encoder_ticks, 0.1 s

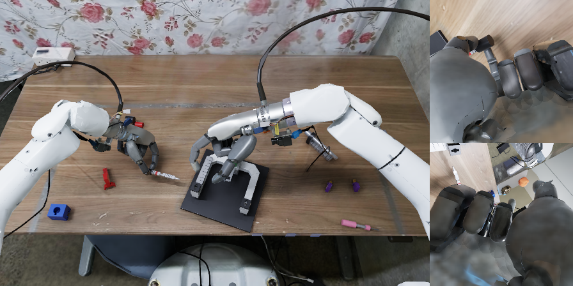R joints -25 -54 -38 -114 19 11 59, 346 12 270, -62 38 -68, -66 -73 19, 39, tips -54 -129 240, -52 -178 240, -18 -133 140, 0 -134 138, 15 -145 126. L joints 25 51 40 -93 12 3 -60, 461 184 62, -61 -11 -78, 79 -10 -61, 13, tips -57 152 215, -59 175 217, -27 150 121, -12 153 121, 8 162 108. Camera 32 1 866, 55 -1 -84, -1 -100 0
1764,1437,1618,747,2262,2173,2723,39,-54,-129,240,-52,-178,240,-18,-133,140,0,-134,138,15,-145,126,2330,2629,2503,991,2188,2077,1363,13,-57,152,215,-59,175,217,-27,150,121,-12,153,121,8,162,108

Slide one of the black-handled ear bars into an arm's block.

1776,1429,1605,747,2265,2177,2718,42,-54,-129,240,-52,-178,240,-18,-133,139,0,-134,138,15,-145,126,2288,2593,2536,1039,2189,2045,1311,0,-57,152,215,-59,175,217,-27,150,121,-12,153,121,8,162,108
